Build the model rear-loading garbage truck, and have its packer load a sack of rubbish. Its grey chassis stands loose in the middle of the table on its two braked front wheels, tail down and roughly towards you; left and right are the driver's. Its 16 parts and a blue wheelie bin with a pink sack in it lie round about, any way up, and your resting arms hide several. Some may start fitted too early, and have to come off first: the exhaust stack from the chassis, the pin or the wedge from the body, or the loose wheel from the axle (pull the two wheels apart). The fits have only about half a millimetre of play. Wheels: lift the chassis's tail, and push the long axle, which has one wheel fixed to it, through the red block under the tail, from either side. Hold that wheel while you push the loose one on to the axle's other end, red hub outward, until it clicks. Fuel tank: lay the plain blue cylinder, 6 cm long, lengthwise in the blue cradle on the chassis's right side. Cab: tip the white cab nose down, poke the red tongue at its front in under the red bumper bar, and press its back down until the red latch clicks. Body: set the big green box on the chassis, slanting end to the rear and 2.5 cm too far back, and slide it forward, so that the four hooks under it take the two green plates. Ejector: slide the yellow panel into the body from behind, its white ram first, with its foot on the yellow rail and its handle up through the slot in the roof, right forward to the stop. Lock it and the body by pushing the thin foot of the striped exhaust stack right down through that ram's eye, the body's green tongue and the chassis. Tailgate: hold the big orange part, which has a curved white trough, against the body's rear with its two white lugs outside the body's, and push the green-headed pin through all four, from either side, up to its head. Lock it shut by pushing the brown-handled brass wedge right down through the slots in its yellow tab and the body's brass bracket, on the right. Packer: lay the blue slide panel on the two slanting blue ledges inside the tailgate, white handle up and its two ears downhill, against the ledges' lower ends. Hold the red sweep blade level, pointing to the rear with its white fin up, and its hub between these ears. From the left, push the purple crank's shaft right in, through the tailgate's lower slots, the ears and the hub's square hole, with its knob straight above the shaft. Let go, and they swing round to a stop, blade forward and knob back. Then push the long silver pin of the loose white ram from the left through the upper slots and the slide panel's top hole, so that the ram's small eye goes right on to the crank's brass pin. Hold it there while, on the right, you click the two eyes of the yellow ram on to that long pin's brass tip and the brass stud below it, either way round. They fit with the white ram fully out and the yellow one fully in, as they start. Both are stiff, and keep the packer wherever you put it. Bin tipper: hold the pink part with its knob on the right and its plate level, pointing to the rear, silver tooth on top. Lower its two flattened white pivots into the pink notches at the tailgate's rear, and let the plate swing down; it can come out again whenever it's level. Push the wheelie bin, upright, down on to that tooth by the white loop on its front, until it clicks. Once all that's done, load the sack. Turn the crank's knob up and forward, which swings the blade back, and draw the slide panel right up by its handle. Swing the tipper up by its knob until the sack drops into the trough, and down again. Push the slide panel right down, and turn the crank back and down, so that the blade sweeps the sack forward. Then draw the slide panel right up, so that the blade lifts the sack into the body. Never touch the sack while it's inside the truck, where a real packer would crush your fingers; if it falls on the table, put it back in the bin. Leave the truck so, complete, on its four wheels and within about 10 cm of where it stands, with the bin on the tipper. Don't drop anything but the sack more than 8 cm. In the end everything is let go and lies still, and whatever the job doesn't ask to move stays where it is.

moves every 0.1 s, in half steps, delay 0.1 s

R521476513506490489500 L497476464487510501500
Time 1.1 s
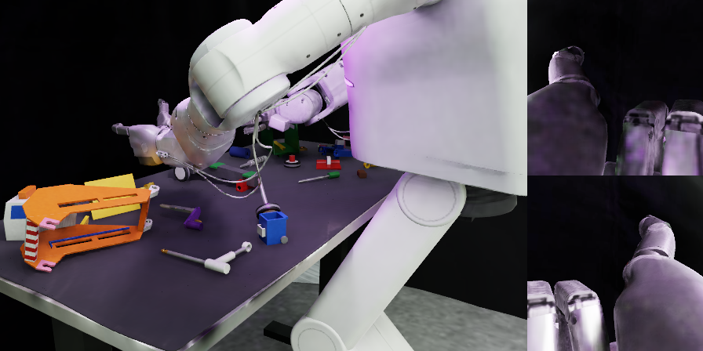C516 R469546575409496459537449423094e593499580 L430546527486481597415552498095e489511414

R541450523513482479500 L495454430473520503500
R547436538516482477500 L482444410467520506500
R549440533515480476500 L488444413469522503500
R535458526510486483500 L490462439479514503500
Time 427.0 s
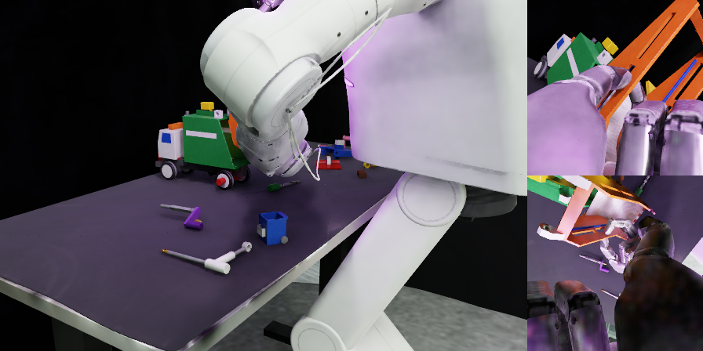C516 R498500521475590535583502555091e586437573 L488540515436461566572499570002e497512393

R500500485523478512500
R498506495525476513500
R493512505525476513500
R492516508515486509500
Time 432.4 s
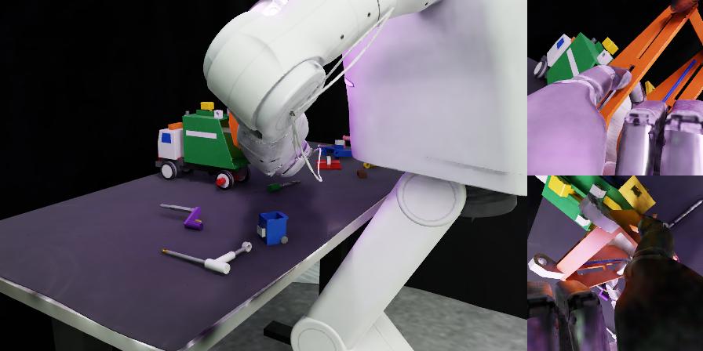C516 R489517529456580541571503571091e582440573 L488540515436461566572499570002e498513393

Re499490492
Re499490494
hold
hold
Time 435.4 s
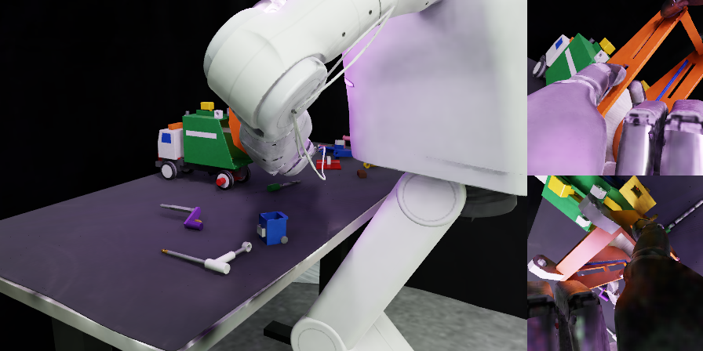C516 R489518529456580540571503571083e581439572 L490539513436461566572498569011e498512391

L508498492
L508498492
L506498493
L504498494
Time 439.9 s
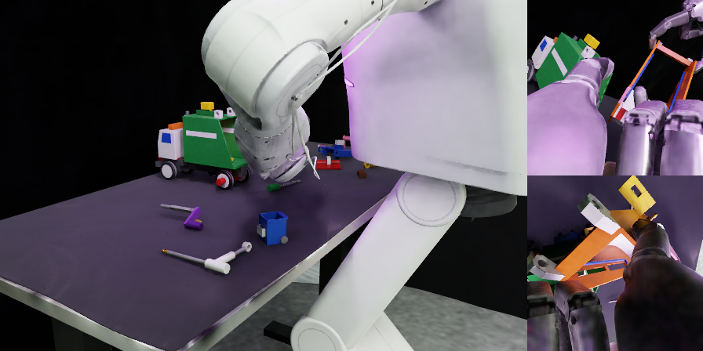C516 R500520559517598513598483505082e590446579 L494539509453453575580512558035e498508388

R507502516491512495490 L501506502499510512500
R505502517491512495490 L501506502499510512500
R509502525487516490490 L501508502498514516500
R511504526485516491490 L500508504499516518500
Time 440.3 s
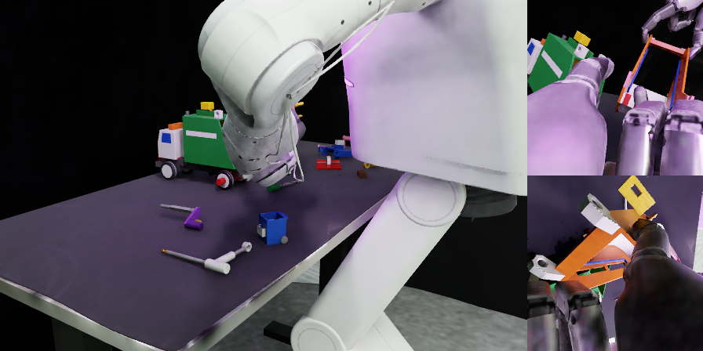C516 R502520564523597503597477496082e591447580 L495541510466449579584521550035e497508389

R507504516489510496490 L502506504500510511500
R508502518489512494490 L501506502499510512500
R510502522485516491490 L501508502498514516500
R510502526485516491490 L500508504499514518500
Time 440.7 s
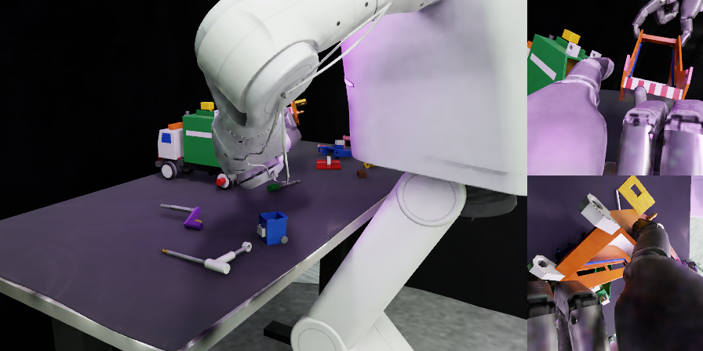C516 R504521568527596492595472488082e592449581 L495542510479447582585531542035e495507391

R507502516489510496490 L502506504499510512500
R507502516489512496490 L501506502499510512500
R509502525486516493490 L499508503498514516500
R510504526483516492490 L496504506500514520500
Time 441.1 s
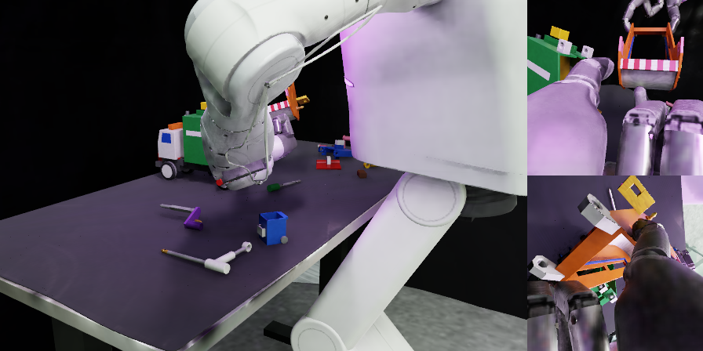C516 R505521573530593480592466481082e592451582 L496545510492447584585540534035e490502397

R507502516489510496490 L496498506502510514500
R507502516489510496490 L500502504499510513500e468454551
R510502522484514494490 L500506504499514518500e468448560
R511504526482516495490 L498504505500516520500
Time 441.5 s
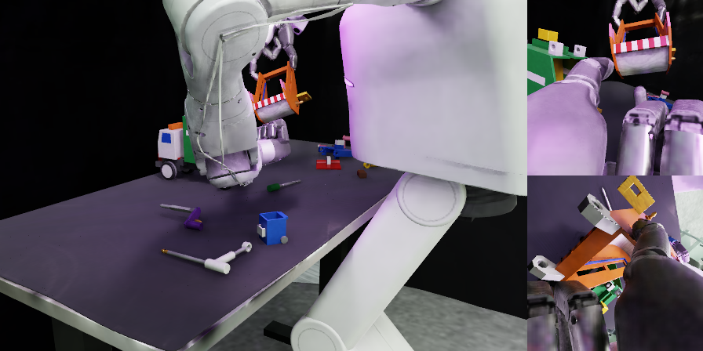C516 R507522577531590468589461477082e593453583 L495546511506447584582550526035e482492407

R508502518488512497490 L500502504499510513500
R508502518488512497490 L500504504499510513500
R510502522483514497490 L502508504498512516500
R511504526482516495490 L502506505499514518500
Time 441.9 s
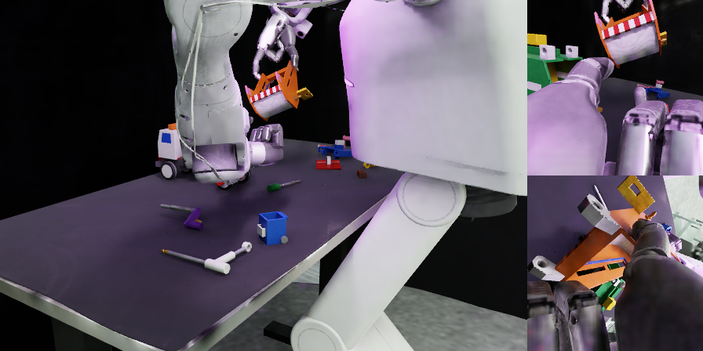C516 R509522582529585456585456472082e593455583 L495548512519449584578560519035e479486416

R507502516488510497490 L502506504499510513500
R507502516488510499490 L501506502499508513500
R510502522484514498490 L501508502499510518500
R511502526483516497490 L500506504500512520500
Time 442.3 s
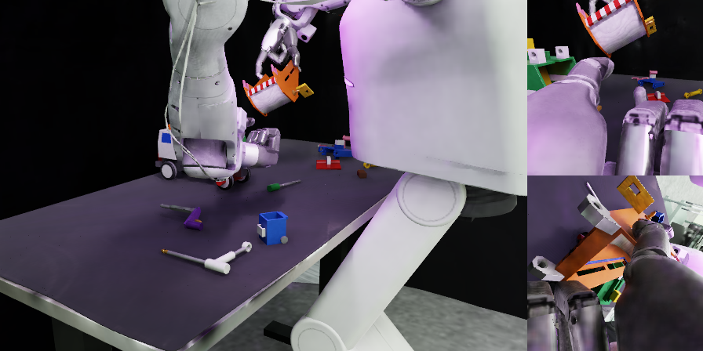C516 R511523586526579444582451469082e594457584 L496549512532452582571569513035e478484420

R508502518488510497490e496504500 L500504504499508513500
R508502518487510499490 L501506502499508513500e497482528
R505500522485514500490 L501508502499512518500e498480534
R510504526482516499490 L501506506500512520500
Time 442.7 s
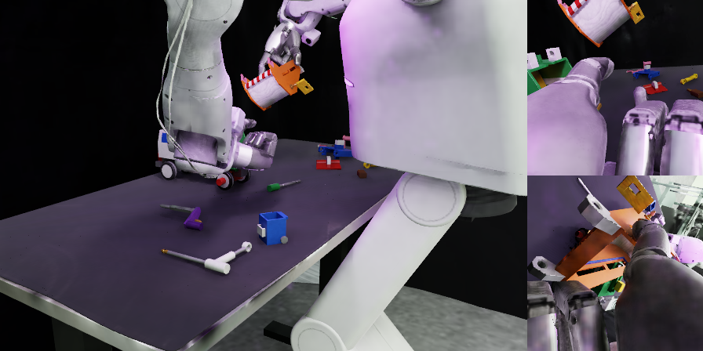C516 R512523591522572434578447467082e594459584 L496551513543457579563577507035e478481423

R508502518487510499490 L502506504500508515500
R508502518487510499490 L501506502500508515500
R508502523483514501490 L499506503501510517500
R511504524482516499490 L500506504500510520500e500480530
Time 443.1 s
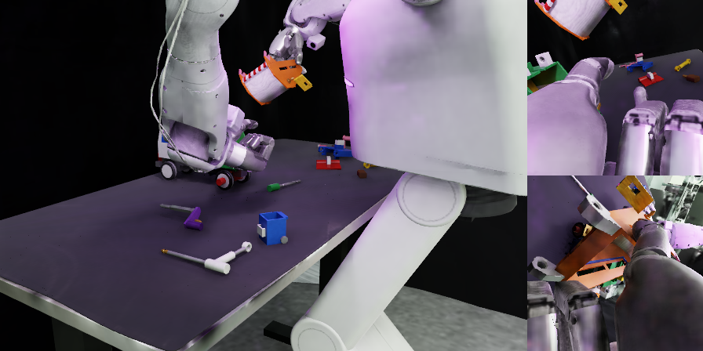C516 R514524596515564425575443466082e594463585 L496552513554463576553585503035e478478428

R508502518487512499490 L502506504500508515500e500478530
R508502518487510501490 L502504504500510515500
R510502522484514503490 L502508504500510520500
R511504526481516502490 L500508504501510522500
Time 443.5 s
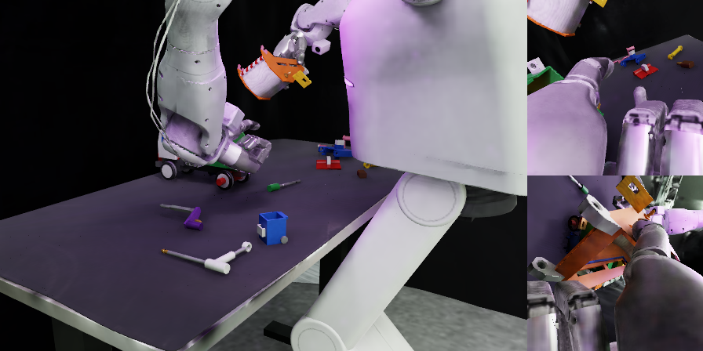C516 R516524600507556417572440465082e594466585 L496554514564471572541591500036e478475432

R507502516487510501490 L501506502501506513500
R507508512483514501490 L502508504502510519500
R511510515473522503490 L502512504500516530500e505474531
R511516500481516502490 L500508504500510524500e505476526
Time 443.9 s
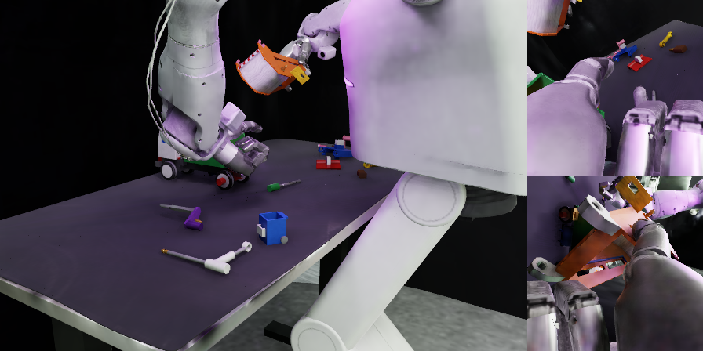C516 R518526604496543410568435466082e595470586 L497556514573482566526597497036e478473435

R503514481494506501490e531512506 L502504504501506513500
R498510475496504502490e530508504 L501504502501506508500
R501512478 L499504503500504511500
R498512477496504502490 L501504502500504511500
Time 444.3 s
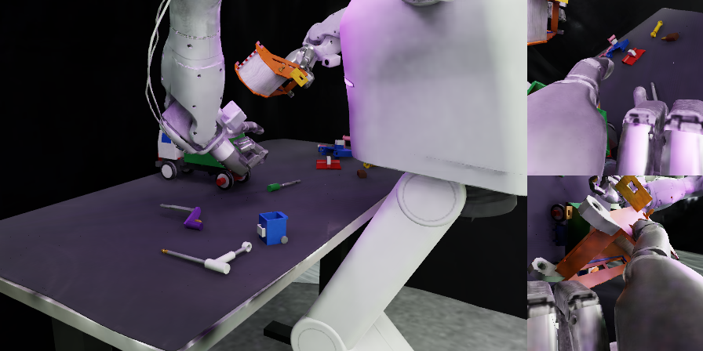C516 R518529599492539408567434466082e600472587 L497557515577489563517599497036e479470438

R498510477 L501502502500504511500
R499510478497502499490 L501504502502504510500
R498508477 L501504502501504508500
R498510475 L501504502500504509500
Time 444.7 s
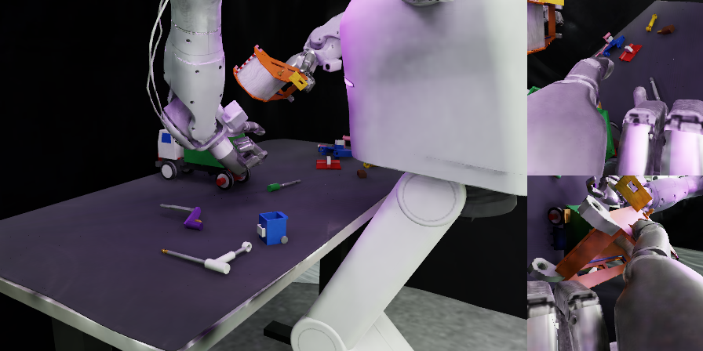C516 R518531594491538408567433466082e603472587 L497558515580494560510599497036e479469439

R496510476 L499502503501504508500
R496508476 L501502502501504508500
R498508475 L501504502500504509500
R498510475 L501504502501504508500
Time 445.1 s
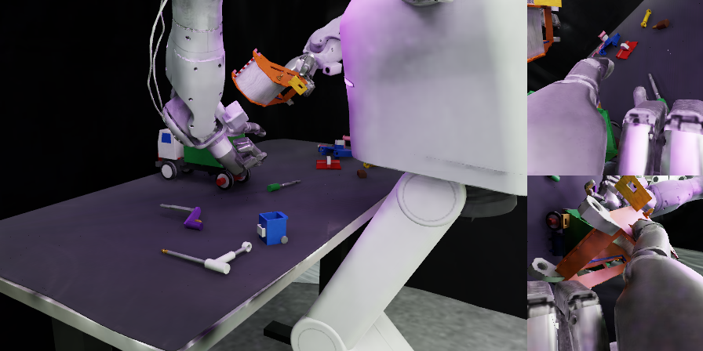C516 R517534588491538408567434466082e605472588 L497559515582499557503600497036e479468440

R498510477 L501502502501504508500
R497508477 L500502500501504508500
R498504486 L500502500501502506500
R500500496 L501508502501506517500
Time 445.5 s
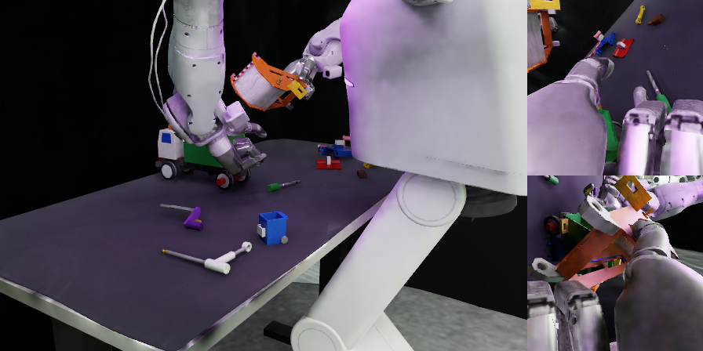C516 R516535584491538408567434466082e606472588 L497559515583503555498600498036e480466441

L502512505505514531500
L503512507506516534500
L502512505506514534500
L502512505506514534500
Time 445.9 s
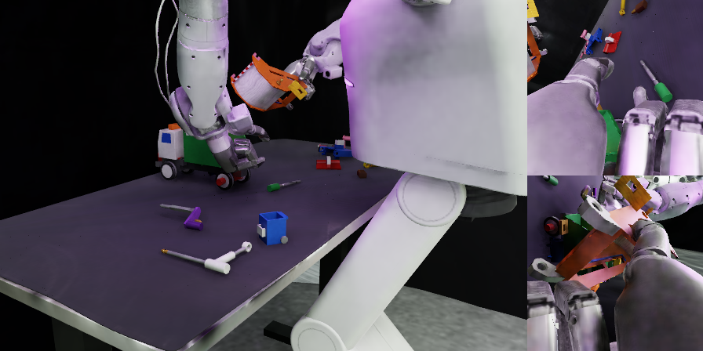C516 R517535584491538408567434466082e607472588 L498562516586522547473596504036e481463444

L502512505506514533500
L502508504504508518500
L501506502505508515500
L501510502506510524500
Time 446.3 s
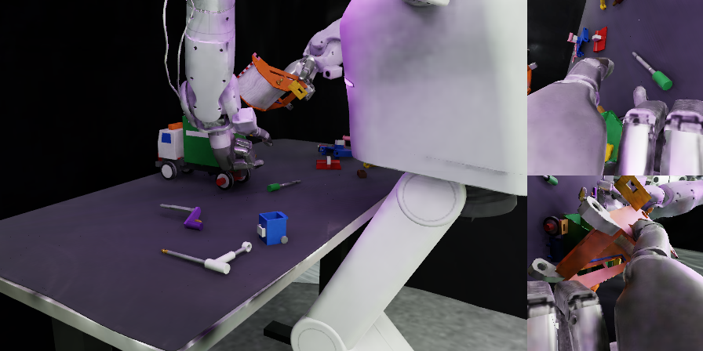C516 R517535584491538408567434466082e607472588 L498565517584536541457590510036e482460446

L502508504505510522500
L502506504504508520500
L502506504506508519500
L502506504505508517500e501498502
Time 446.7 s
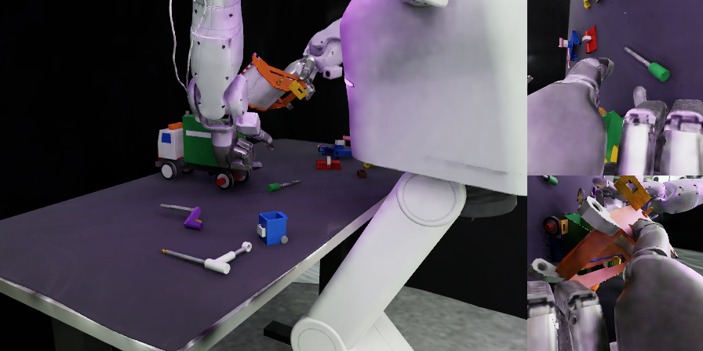C516 R517535584491538408567434466082e607472588 L498566518580547537444581517036e483458448

L501506502504508514500
L501506502504506514500
L501506502505506515500
L501506502505508515500
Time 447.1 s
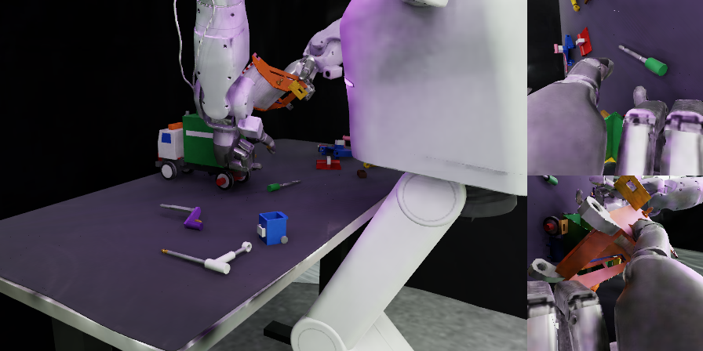C516 R517535584491538408567434466082e606472588 L498568518576555535436574522036e484457450

L502506504505508515500
Re496490500 L503504501502506510500
Re494490501 L503504501504506509500
L501506502506506515500
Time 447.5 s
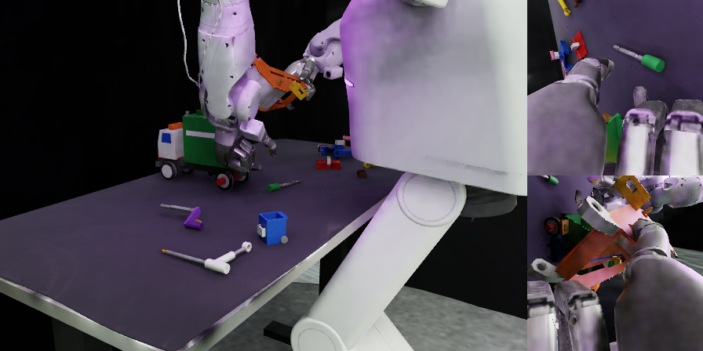C516 R517535584491538408567434466082e606471588 L498569518572561533431567528036e485457451

L501506502505508515500
L502506504505508515500
L501504502505506511500
hold
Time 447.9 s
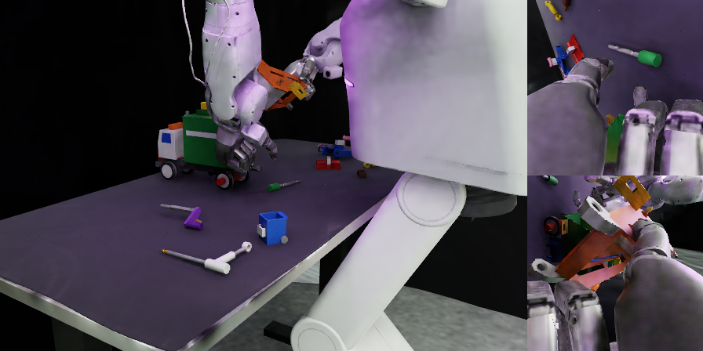C516 R517535584491538408567434466082e606471588 L499570519567567531426558534036e486456453

hold
hold
hold
L502506504504506514500
L502512504510514526500
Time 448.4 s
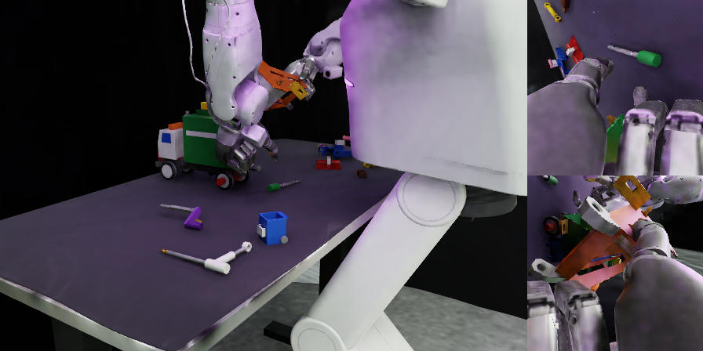C516 R517535584491538408567434466082e606471588 L498571519565570531424554536036e486457454

L503508501507510516500
L503508501506508515500
L502510504509512520500
L503510503506512519500e498510501
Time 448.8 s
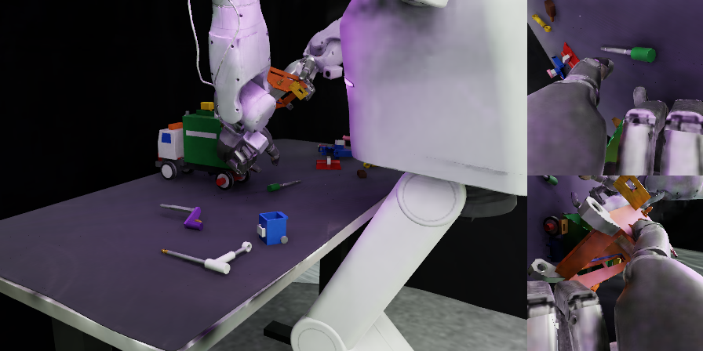C516 R517535584491538408567434466082e606471588 L499573520556577531421540546036e487457457

L503508501506510519500e497510497
L501506502507510516500
L503508501506510515500
L501508502506508515500
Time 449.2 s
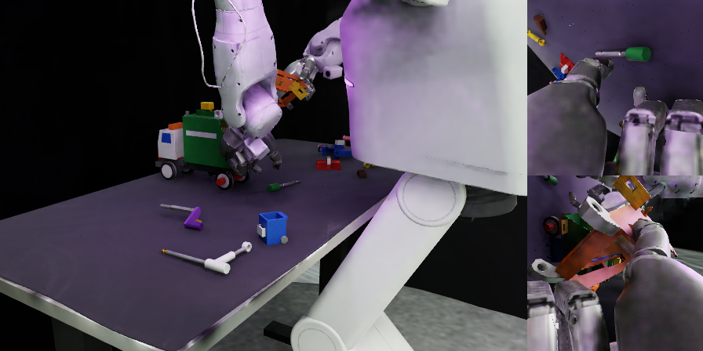C516 R517535584491538408567434466082e606471588 L499574520549582530420528553036e487459458

L503506501506508513500
L503506501506508513500e496512495
L501508502506508515500e493514494
L501508502506508515500
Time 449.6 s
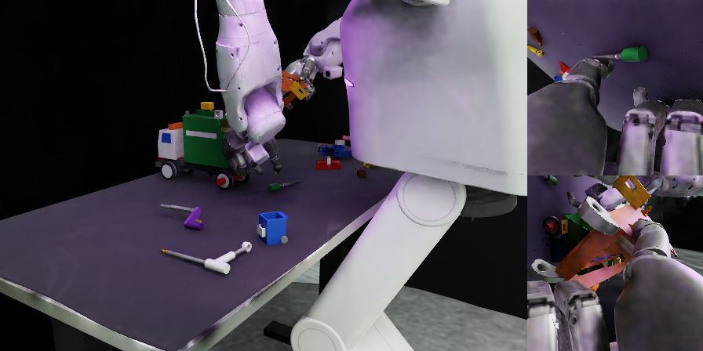C516 R517535584491538408567434466082e606471588 L499576521541585532421516559036e488460460

L503504501504506509500
L501504502504506509500
L501506502504508514500e493514494
L501508502505508515500e492516492
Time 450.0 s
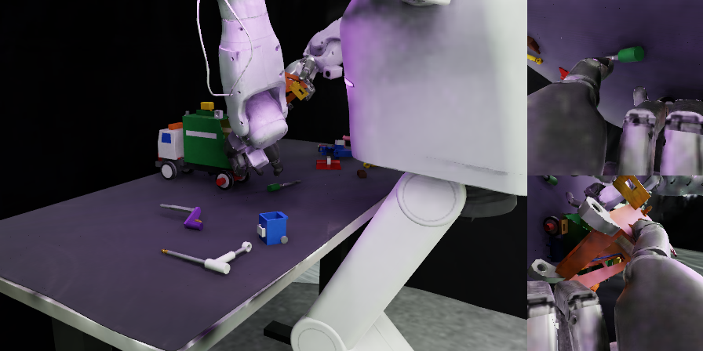C516 R517535584491538408567434466082e606471588 L500577521536587533423508564036e488462461

L498508501506506515500
L501506502504506509500
hold
Le492506486
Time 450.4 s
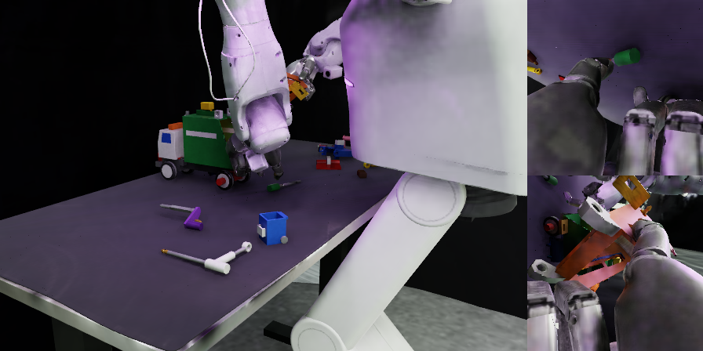C516 R517535584491538408567434466082e606471588 L500578521530589534426500567036e488464461

Le492506486
hold
hold
hold
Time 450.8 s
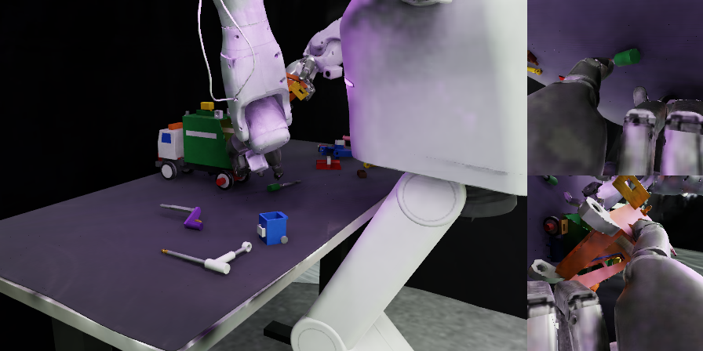C516 R517535584491538408567434466082e606471588 L500578521530589534426500567036e487464460

hold
hold
hold
hold
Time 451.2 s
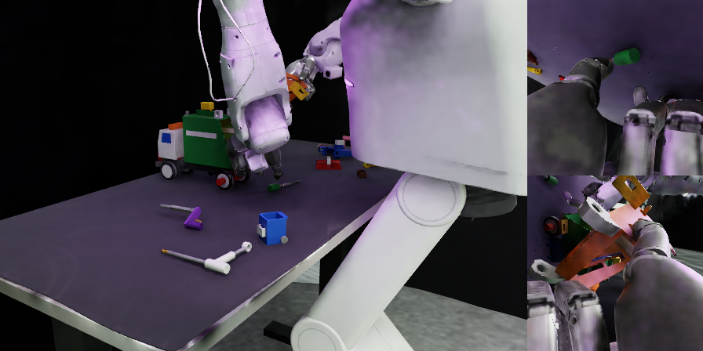C516 R517535584491538408567434466082e606471588 L500578521530589534426499567036e487465460

hold
L502502499
L503506501
L503506503
L503506503e485518476
L502506504e483520471
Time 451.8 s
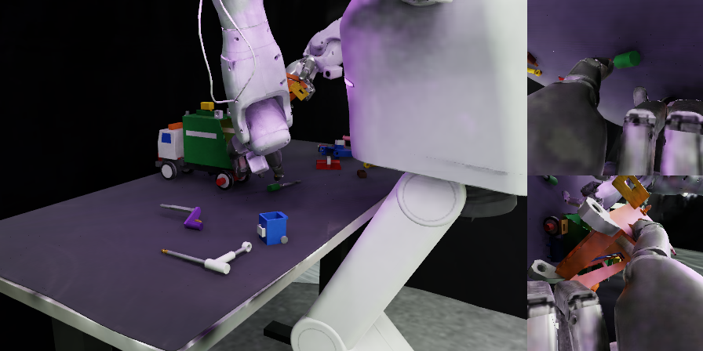C516 R517535584491538408567434466082e606471588 L501579522530589534427499568036e487466459

L498504501
L503504501
L503506501
L503506503502502499500e489518481
